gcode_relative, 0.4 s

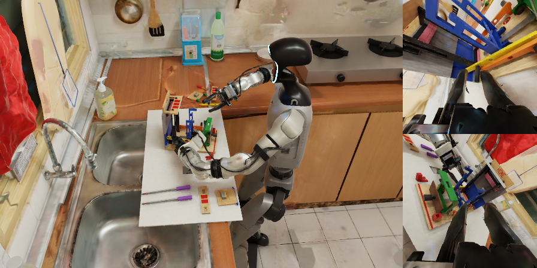R 296 -83 128, 73 63 -26, 62 -46 63, 28. L 393 71 61, 49 -82 -30, -56 -3 -83, 23. Camera 143 1033 919, 12 -76 -64, -99 -16 0

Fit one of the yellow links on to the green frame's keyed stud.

T1 G91 G1 X0.2 Y2.4 Z2.3 A-2.6 B-1.7 C2.6 S28.4
T2 G91 G1 X-5.7 Y10.2 Z4.8 A-0.4 B-0.2 C0.2 S23.2
